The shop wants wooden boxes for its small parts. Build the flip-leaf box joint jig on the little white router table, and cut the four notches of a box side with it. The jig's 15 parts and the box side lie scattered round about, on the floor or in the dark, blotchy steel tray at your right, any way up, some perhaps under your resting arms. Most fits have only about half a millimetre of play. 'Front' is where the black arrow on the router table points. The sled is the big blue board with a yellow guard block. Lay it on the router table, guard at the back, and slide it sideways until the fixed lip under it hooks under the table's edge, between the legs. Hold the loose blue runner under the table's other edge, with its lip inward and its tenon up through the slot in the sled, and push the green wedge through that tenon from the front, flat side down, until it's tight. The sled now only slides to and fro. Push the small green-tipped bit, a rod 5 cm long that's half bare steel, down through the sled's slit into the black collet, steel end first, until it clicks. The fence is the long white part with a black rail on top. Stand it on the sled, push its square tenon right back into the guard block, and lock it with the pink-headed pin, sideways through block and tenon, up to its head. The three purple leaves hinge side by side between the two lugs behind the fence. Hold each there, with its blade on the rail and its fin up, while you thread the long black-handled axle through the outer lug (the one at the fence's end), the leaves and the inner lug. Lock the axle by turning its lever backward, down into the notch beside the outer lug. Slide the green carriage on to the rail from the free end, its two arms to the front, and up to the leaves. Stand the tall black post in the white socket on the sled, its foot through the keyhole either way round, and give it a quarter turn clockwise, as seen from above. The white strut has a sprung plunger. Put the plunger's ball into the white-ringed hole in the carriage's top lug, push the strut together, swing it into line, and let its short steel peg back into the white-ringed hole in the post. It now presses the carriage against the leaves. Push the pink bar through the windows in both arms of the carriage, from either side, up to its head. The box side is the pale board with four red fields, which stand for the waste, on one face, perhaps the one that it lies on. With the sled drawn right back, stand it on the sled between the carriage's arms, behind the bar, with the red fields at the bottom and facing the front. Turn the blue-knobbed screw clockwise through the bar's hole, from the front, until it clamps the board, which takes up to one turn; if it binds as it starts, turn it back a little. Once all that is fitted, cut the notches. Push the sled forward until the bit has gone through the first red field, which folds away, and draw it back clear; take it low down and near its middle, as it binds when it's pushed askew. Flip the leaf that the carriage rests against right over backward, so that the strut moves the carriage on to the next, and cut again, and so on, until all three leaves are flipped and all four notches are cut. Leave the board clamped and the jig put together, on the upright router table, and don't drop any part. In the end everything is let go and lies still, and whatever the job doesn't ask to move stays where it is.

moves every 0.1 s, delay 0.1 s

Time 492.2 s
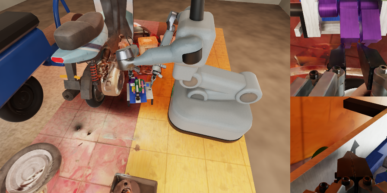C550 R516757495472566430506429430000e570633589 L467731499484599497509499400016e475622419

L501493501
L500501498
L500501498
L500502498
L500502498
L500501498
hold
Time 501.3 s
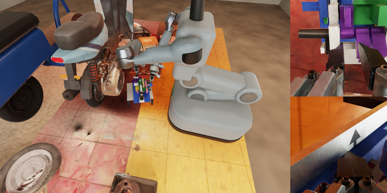C550 R511757494474566430506429430000e567634588 L484728506500600500509500400018e475622422

R485496500
R486496500
R486497500
R484497500 Le499495503
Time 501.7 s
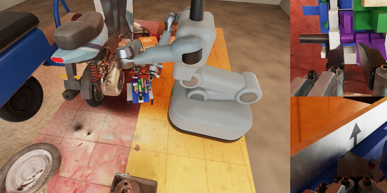C550 R509757494474566430506429430000e566635588 L484728506500600500509500400018e475621422

R485496500 Le499495503
R485496500
R485496500
R484496500
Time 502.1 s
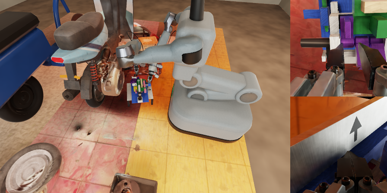C550 R507757494474566430506429430000e564635588 L484728506500600500509500400018e475621422

R486496500
R486496500
R485497500
R483497500
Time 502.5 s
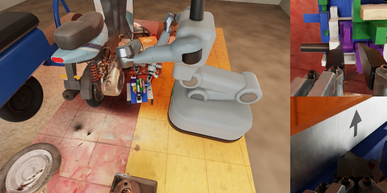C550 R505757493474566430506429430000e564635587 L484728506500600500509500400018e475621422

R485496500
R488496501
R490496501
R491496501
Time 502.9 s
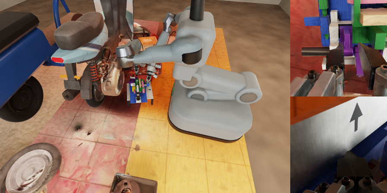C550 R504757493474566430506429430000e563636587 L484728506500600500509500400018e475620422

R491496501
R490496500
R491497500
R493497500
R495498500
R497499500
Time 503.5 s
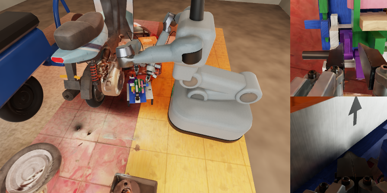C550 R502756493473566430506429430000e563636587 L484728506500600500509500400018e475621423

R498499500
R498499500 L499506500
R498499500 L498511501499500499500
R498499500 L498512500
R498499500 L499510499
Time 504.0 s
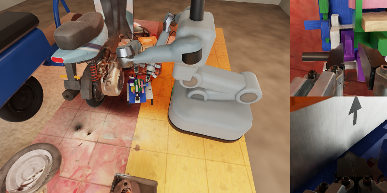C550 R502756493473566430506429430000e563636587 L483731507501600500509500400018e476622423

R498499500 L499508499
R498499500 L500508499
R498499500 L500507500
R498499500 L501505499
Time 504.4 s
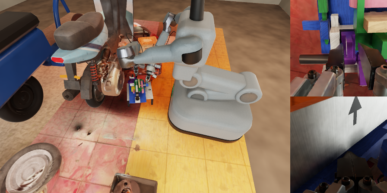C550 R502756493473566430506429430000e563636587 L483733507501600500509499400018e476623424

L501505500
L501507500
L501505499e502509497
L500503499e502507497
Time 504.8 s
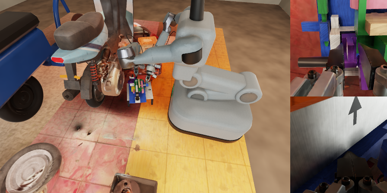C550 R502756493473566430506429430000e563636587 L483735507501600499509499400018e476624424

L501501499
hold
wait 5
R507492510501500500505 L500500500500500500495
R517486520501498499500 L500500500500500500495
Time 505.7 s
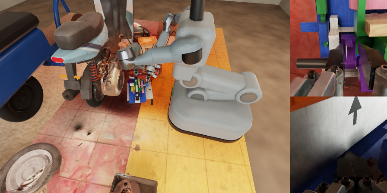C550 R502755495472566430506429430000e564634588 L483735507501600500509499400017e477626424

R519488517501498498500 L500500500500500500492
R522489515503496496500 L500500500500500500493
R524485519505495495500 L500500500500500500494
R519485522505496496500 L500500500500500500495
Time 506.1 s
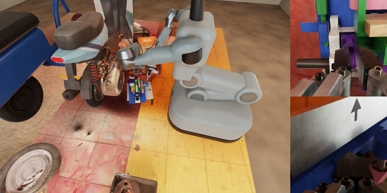C550 R506748505476570433507433427000e570626592 L483735507501600500509500400007e477626424

R522484519506495496500 L500500500500500500495
R526482519509494496500 L500500500500500500495
R524482516508494497500 L500500500500500500495
R527482508510494498500 L500500500500500500505
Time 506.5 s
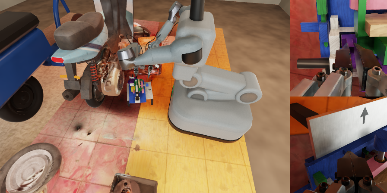C550 R511741514481578440510441420000e577617595 L483735507501600500509500400007e477626424

R531483505514494499500
R531486488515494501500
R528493476515496502500
R524502463513498503500
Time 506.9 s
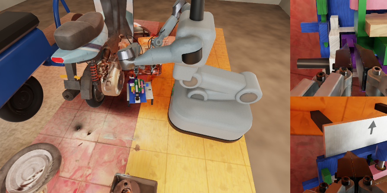C550 R518736516480590460515463408000e580614596 L483735507501600500509500400007e477626424

R520509458513499504500
R519507468507499501500 Le501505498
R516510470505500500500 Le501505498
R508518472510502503500
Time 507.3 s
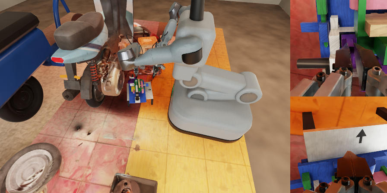C550 R519739505473593475515479403000e570623593 L483735507501600500509500400007e477626424

R511517466508500502500
R510518468507501501500
R505520473508503502500
R505519474508502501500
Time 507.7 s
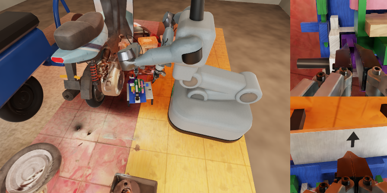C550 R519746491467594490511493401000e556638583 L483735507501600500509500400007e477627423

R505514484505501500500e480523477
R503514490
R503516497503499499500
R503516496
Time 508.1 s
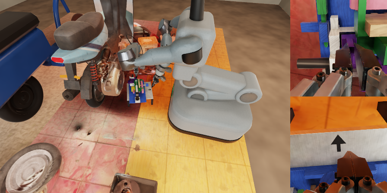C550 R517750487466594493510496401000e550646576 L483735507501600500509500400007e477627423

R505514496502500499500
R505512498
R505510498
R505508498
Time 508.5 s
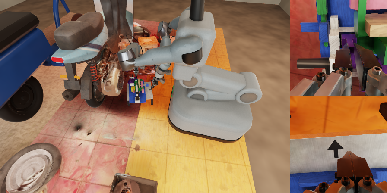C550 R516754486466594495509498400000e548649573 L483735507501600500509500400007e477627423

R505508497501499500500
R505508497
R506509498
R506506499
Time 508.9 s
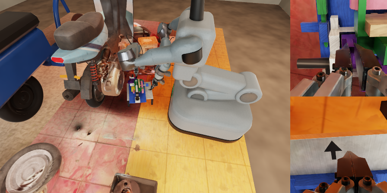C550 R515756485465594496508499400000e548650571 L483735507501600500509500400007e477627423

R507504499
R508503499
R508503499
R508503499
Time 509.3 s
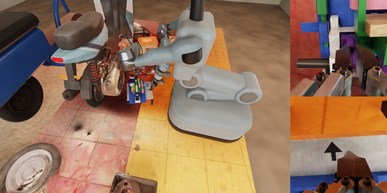C550 R515756485465594496508499400000e548650571 L483735507501600500509500400007e477627423

R506502500
R504501500
R502501500
hold
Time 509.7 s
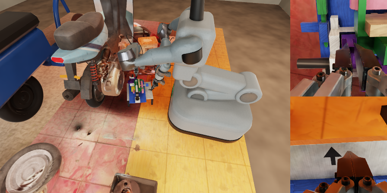C550 R517757485466594496509499400000e548651571 L483735507501600500509500400007e477627423

hold
L496496499500500501500
L492492498500499503500
L488490498500499504500
L486490498500500504500
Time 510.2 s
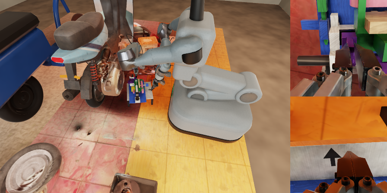C550 R517757485466594496509499400000e548651571 L482733507499600500509500400007e477626423

L484492498500500504500
L483494498499500504500
L481496498499500504500
L479497497499499505500
